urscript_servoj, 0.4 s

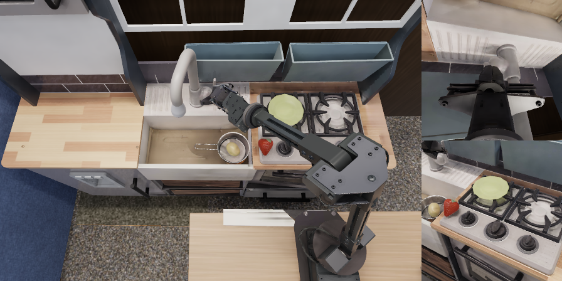R joints 39 22 9 -21 22 41, 363 261 80, 55 24 -80, -27 96 10, 1. Camera 0 249 700, 36 4 -93, 1 -100 -3
servoj([0.6804, 0.3793, 0.1629, -0.3645, 0.3848, 0.7227])
rq_move(252)

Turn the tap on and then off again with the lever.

servoj([0.6559, 0.4349, 0.0573, -0.3527, 0.4131, 0.7112])
rq_move(246)
